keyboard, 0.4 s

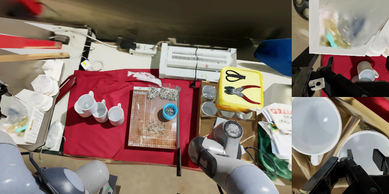R 311 1137 188, 0 100 0, -90 0 -43, 42. L -559 863 298, 0 100 0, 0 0 100, 88. Camera 1212, 0 93 37, 100 0 0

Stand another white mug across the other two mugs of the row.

R> f1 s1 z22
